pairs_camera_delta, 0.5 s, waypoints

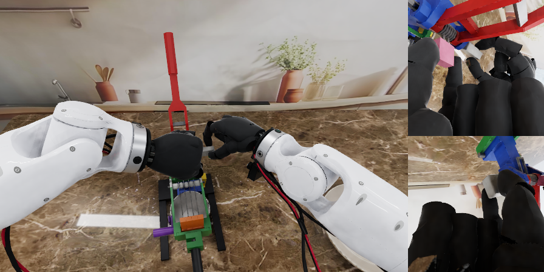R 9 31 565, -87 41 27, 14 73 -67, 11, tips 13 -137 194, 18 -151 182, -25 -133 94, -8 -135 88, 8 -125 80. L -46 55 528, -4 34 94, 99 -14 9, 19, tips -4 135 197, 4 158 188, -23 131 94, -13 128 84, 4 124 76. Camera 625, 0 -69 -73

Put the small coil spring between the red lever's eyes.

R: position x=-4 y=+1 z=-1 rotation rx=-0.1 ry=+0.3 rz=-0.5 grip=-11 thumb thumb_x=-1 thumb_y=+0 thumb_z=+1 index index_x=+0 index_y=-1 index_z=+0 little little_x=+0 little_y=+0 little_z=+0 | L: position x=+0 y=+0 z=+0 rotation rx=+0.5 ry=-0.1 rz=+0.4 grip=-19 thumb thumb_x=+0 thumb_y=+0 thumb_z=+0 index index_x=+0 index_y=+0 index_z=+0
